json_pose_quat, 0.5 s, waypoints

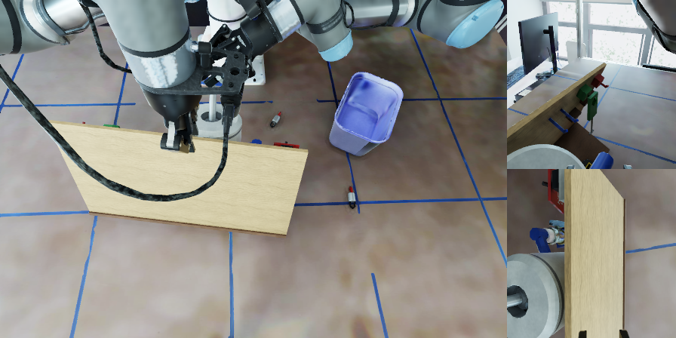R 592 -61 396, 0 0 -100, 99 -16 0, 32. L 410 -40 361, 32 -82 -48, -93 -36 0, 45. Camera 849 21 817, -42 6 -91, 5 100 4
{"right": {"position": [0.592, -0.061, 0.396], "rotation": [0.000, 0.762, 0.648, 0.002], "gripper": 0.032}, "left": {"position": [0.410, -0.040, 0.361], "rotation": [0.289, 0.707, -0.489, 0.423], "gripper": 0.045}}

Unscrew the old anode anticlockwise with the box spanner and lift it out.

{"right": {"position": [0.592, -0.055, 0.394], "rotation": [0.000, 0.762, 0.648, 0.003], "gripper": 0.033}, "left": {"position": [0.409, -0.040, 0.362], "rotation": [0.292, 0.706, -0.485, 0.425]}}
